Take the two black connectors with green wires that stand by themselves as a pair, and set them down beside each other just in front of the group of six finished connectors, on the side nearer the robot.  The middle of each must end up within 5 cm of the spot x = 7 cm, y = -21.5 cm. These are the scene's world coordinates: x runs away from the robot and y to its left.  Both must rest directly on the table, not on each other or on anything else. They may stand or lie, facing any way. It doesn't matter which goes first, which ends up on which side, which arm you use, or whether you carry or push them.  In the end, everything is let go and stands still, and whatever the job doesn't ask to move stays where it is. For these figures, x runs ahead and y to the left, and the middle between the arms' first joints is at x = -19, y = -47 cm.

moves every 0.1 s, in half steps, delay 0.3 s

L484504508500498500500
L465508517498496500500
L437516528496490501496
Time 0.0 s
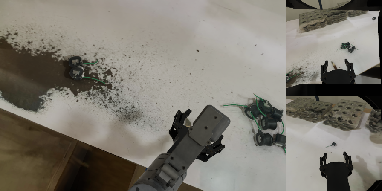C572 R751647266491560580600503509072e718647157 L531647283552559562576501435073e506635169

L421522537496486501500e471464516
L401528548494482501492e467460523
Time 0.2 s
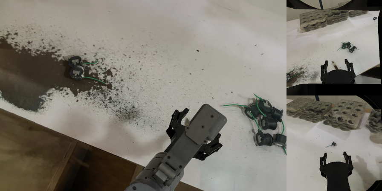C572 R751647266491560580600503509072e718647157 L527647285550560562577501437073e505634170

L389536549490478502494
L386536554492476502491
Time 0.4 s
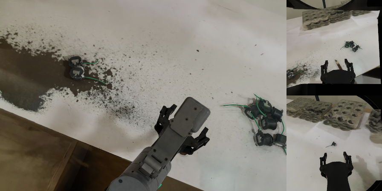C572 R751647266491560580600503509072e718647157 L519649289547560565580501441070e502632172

L388534555492476502494
L386534556493474504491
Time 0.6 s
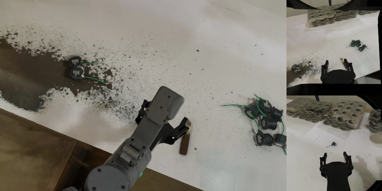C572 R751647266491560580600503509072e718647157 L507652294541563566585500447065e499629176

L386536556493474504493
L390538555492474502500
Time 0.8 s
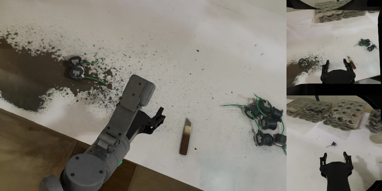C572 R751647266491560580600503509072e718647157 L496656300535565568589499455059e496627181

L391538557492474502500
L395542558494478501500
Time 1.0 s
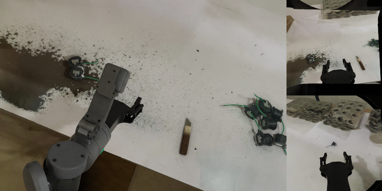C572 R751647266491560580600503509072e718647157 L484659305527567569593500464054e494626187

L401544558494480501500
L417546548494482501500
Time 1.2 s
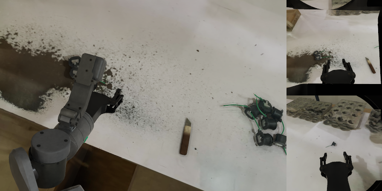C572 R751647266491560580600503509072e718647157 L472663311520569570596500473053e492624194

L434542542496486501500
L458538529498492500500
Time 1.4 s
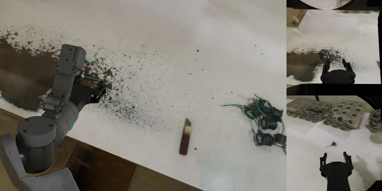C572 R751647266491560580600503509072e718647157 L462668317514570570598500480053e491622202

L477532522
L490520511
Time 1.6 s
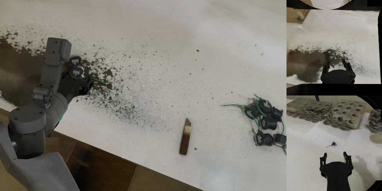C572 R751647266491560580600503509072e718647157 L455672322511571569599500485053e490620208

L497506503
hold
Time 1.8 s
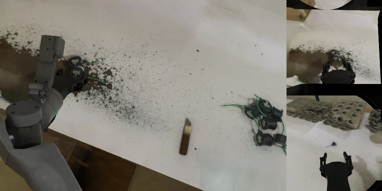C572 R751647266491560580600503509072e718647157 L453675324510571569599500486053e490619212

hold
hold
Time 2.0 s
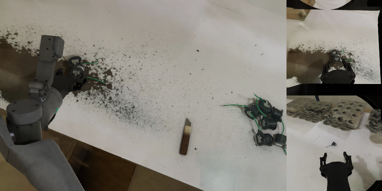C572 R751647266491560580600503509072e718647157 L452676324509572569599500486053e490618214

L506512507498498500500
L510526514
L510534516
L504536516
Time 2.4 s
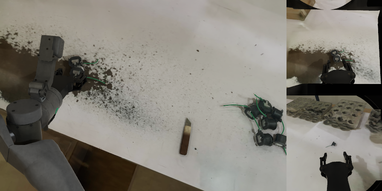C572 R751647266491560580600503509072e718647157 L452677325509572569599501487053e491619214

L501528512
L500520508
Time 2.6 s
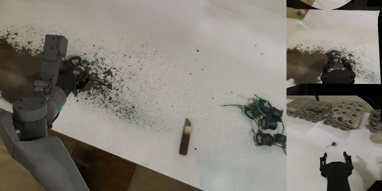C572 R751647266491560580600503509072e718647157 L454680327509572569599500487053e491619216

L500508506
hold
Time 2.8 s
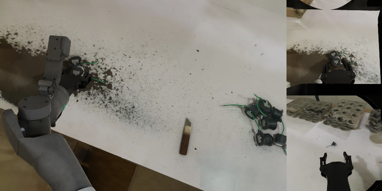C572 R751647266491560580600503509072e718647157 L454684328509572569599500487053e491619218

hold
hold
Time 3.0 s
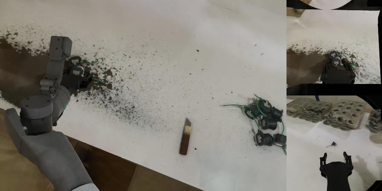C572 R751647266491560580600503509072e718647157 L454685329509572569599500487053e492619219

hold
L500500500500500500469
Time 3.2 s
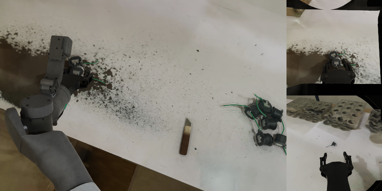C572 R751647266491560580600503509072e718647157 L454685329509572569599500487053e492619219

L500500500500500500469
L500500500500500500481
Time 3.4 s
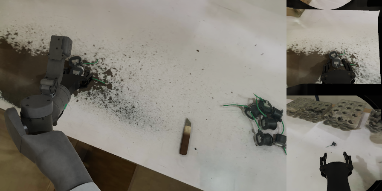C572 R751647266491560580600503509072e718647157 L454685329509572569599500487053e492619219

L500500500500500498483
L500500500500500498483
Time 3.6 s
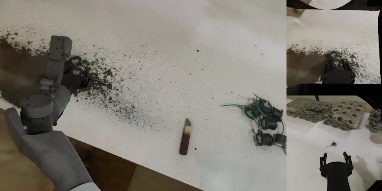C572 R751647266491560580600503509072e718647157 L454685329509572569599500487040e492619219

L500500500500500500483
L501488498
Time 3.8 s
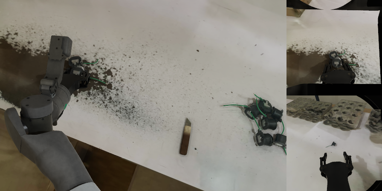C572 R751647266491560580600503509072e718647157 L454685329509572569599500487040e492619219

L501476496
L502462493
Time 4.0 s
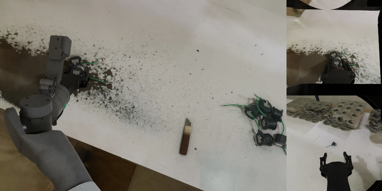C572 R751647266491560580600503509072e718647157 L454685329509572569599500487040e492619219

L505452495
L509456496
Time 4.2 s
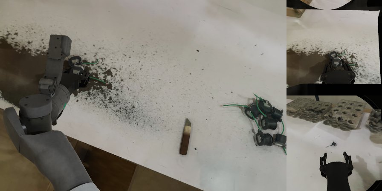C572 R751647266491560580600503509072e718647157 L454682328509572569599500487040e491619218

L511468493
L507484494
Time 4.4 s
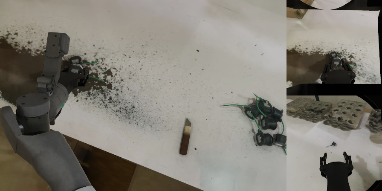C572 R751647266491560580600503509072e718647157 L454677328509572569599500487040e491618216

L504496499
hold
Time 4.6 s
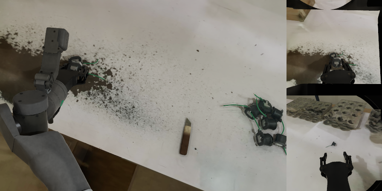C572 R751647266491560580600503509072e718647157 L455674327509572569599501487040e490618215

hold
hold
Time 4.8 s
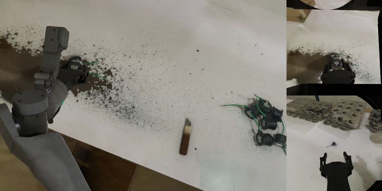C572 R751647266491560580600503509072e718647157 L455673327509572569599501487040e490618214

hold
hold
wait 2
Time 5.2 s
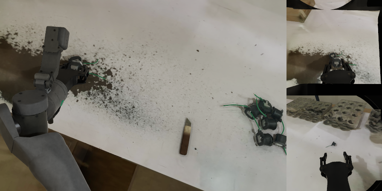C572 R751647266491560580600503509072e718647157 L455673327509572569599500487040e490618214

L516498492500504500490
L535498483500506500490
L562496468502514500490
L582494458502520500490
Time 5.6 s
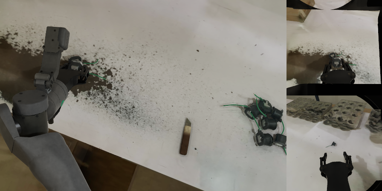C572 R751647266491560580600503509072e718647157 L457673327510572568599500486040e490619213

L601494450500524500490
L612492445500530502490
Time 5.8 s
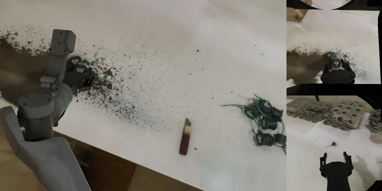C572 R751647266491560580600503509072e718647157 L463673324513572568598500481040e491621208

L615492442500534502490
L615494442500536500490
